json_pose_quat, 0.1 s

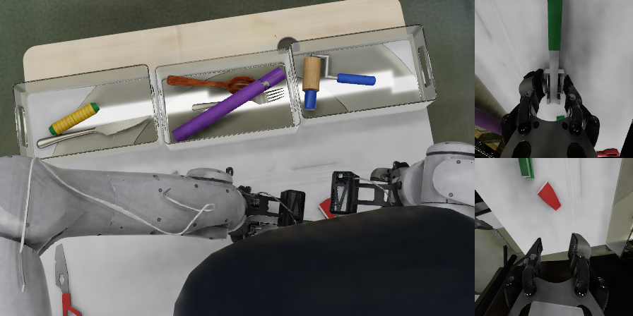R 238 -232 116, 4 13 -99, 97 -25 1, 52. L 240 -3 17, -7 -30 -95, -97 25 -1, 37. Camera 187 34 1117, 16 -2 -99, -15 -99 0
{"right": {"position": [0.238, -0.232, 0.116], "rotation": [0.041, -0.790, -0.609, -0.057], "gripper": 0.052}, "left": {"position": [0.240, -0.003, 0.017], "rotation": [0.123, 0.602, -0.782, 0.099], "gripper": 0.037}}

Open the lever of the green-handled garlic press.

{"right": {"position": [0.239, -0.230, 0.120], "rotation": [0.054, -0.788, -0.609, -0.073], "gripper": 0.032}, "left": {"position": [0.239, -0.001, 0.029], "rotation": [0.123, 0.603, -0.782, 0.098], "gripper": 0.000}}
